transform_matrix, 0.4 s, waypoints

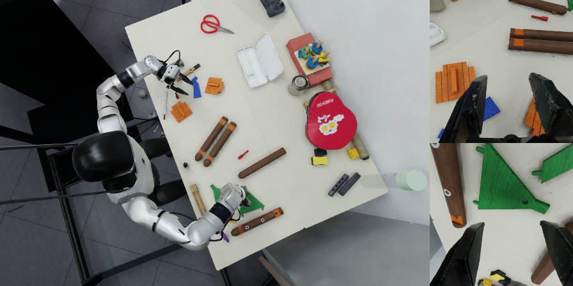R 334 -239 82, 30 -28 -91, -19 92 -34, 53. L 288 252 122, 60 -71 -37, -76 -65 0, 42. Camera 240 -160 1040, 7 17 -98, 93 -37 0
right matrix: -0.936 -0.188 0.299 0.334 -0.273 0.921 -0.276 -0.239 -0.223 -0.340 -0.913 0.082; gripper: 0.053
left matrix: 0.242 -0.759 0.604 0.288 -0.276 -0.651 -0.707 0.252 0.930 0.005 -0.367 0.122; gripper: 0.042

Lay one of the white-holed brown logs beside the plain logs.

right matrix: -0.959 -0.043 0.279 0.344 -0.172 0.874 -0.455 -0.330 -0.224 -0.485 -0.845 0.066; gripper: 0.055
left matrix: 0.243 -0.759 0.604 0.288 -0.276 -0.651 -0.707 0.253 0.930 0.005 -0.368 0.122; gripper: 0.043
